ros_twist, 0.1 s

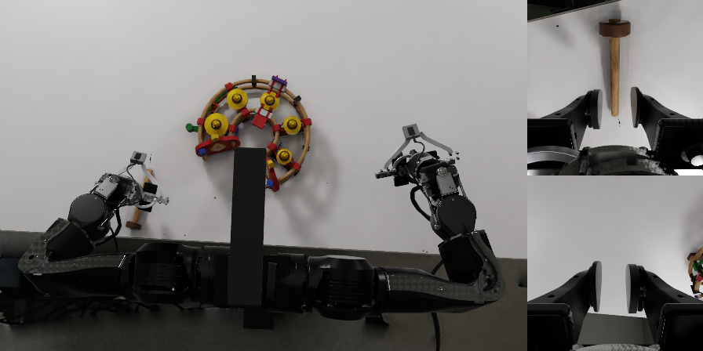R 287 -306 148, 45 11 -89, -26 97 -1, 25. L 174 283 53, 9 -1 -100, 18 98 0, 34. Camera 10 -17 1560, 15 1 -99, 7 -100 0

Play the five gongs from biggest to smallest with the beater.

right_twist: {linear: {x: 0.000, y: 0.000, z: 0.000}, angular: {x: 0.00, y: 0.00, z: 0.00}}
right_gripper: {position: 0.026}
left_twist: {linear: {x: 0.005, y: 0.008, z: -0.030}, angular: {x: 0.00, y: 0.00, z: 0.00}}
left_gripper: {position: 0.035}
